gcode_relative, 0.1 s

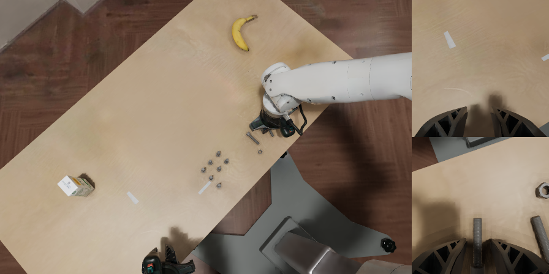R 452 -161 13, -16 5 -99, 29 96 0, 21. L 408 303 132, 46 -22 -86, -44 -90 0, 21. Camera 409 138 892, 17 -15 -97, -69 -73 -1

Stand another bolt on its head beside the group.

T1 G91 G1 X0.3 Y0.2 Z1.1 A0.0 B0.0 C0.0 S22.3
